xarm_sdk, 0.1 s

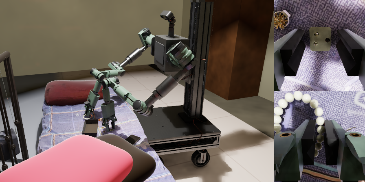R 681 -76 45, 37 -13 -92, 40 -87 29, 9. L 524 168 31, -7 1 -100, -83 -56 6, 37. Base. Camera 667 1674 858, -20 -92 -34, -98 22 0
right.set_servo_cartesian([680.6, -75.8, 45.0, 162.8, -15.9, 29.8])
right.set_gripper_position(105)
left.set_servo_cartesian([523.9, 167.6, 31.2, 176.8, 2.9, -56.1])
left.set_gripper_position(414)
base.move(0.0, 0.0, 0.0)

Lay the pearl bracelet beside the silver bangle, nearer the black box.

right.set_servo_cartesian([680.7, -75.9, 40.8, 162.7, -15.9, 29.8])
right.set_gripper_position(90)
left.set_servo_cartesian([523.2, 167.4, 28.0, 176.8, 2.9, -56.0])
left.set_gripper_position(405)
